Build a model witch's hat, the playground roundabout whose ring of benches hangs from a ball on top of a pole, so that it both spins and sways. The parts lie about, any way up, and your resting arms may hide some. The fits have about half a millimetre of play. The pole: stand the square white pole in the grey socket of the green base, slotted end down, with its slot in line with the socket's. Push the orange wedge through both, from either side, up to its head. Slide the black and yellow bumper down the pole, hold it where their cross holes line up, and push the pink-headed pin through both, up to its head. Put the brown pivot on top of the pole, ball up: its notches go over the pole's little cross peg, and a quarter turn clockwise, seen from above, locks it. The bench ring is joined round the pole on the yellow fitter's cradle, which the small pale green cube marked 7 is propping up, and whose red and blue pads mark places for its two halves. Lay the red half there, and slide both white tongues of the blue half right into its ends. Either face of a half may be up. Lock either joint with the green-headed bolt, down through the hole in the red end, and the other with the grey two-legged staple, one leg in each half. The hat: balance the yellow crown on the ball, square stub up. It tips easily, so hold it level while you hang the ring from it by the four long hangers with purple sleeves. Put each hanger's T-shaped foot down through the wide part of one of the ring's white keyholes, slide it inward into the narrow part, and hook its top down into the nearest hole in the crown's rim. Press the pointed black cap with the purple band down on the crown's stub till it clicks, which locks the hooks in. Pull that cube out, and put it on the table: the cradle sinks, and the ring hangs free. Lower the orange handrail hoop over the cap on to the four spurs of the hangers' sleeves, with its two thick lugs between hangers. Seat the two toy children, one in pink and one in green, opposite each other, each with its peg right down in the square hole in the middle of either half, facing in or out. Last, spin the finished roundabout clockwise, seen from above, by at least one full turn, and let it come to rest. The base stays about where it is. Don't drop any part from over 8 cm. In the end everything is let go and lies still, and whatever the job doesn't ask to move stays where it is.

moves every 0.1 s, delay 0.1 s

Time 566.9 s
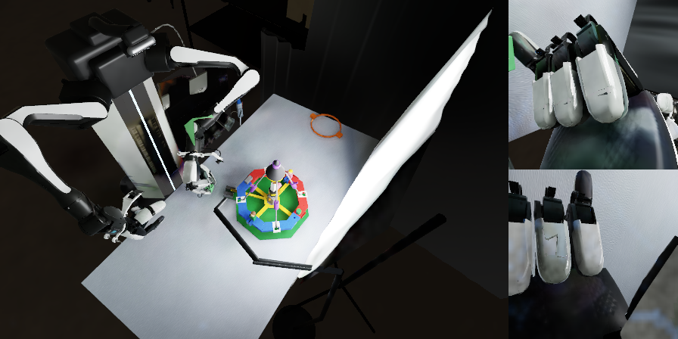C556 R415721358592528526529404502091 L454740393519598495469501405025

L496509500
L497510501
L497510501
L496509501
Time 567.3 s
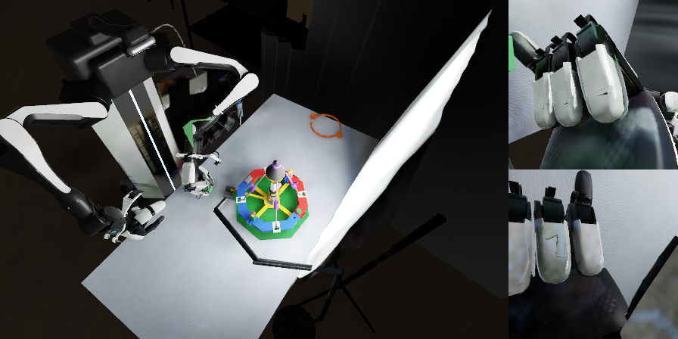C556 R415721358592528526529404502091 L453743393519598495469501405025

L496509501
L497508500
L498506500
L500503501
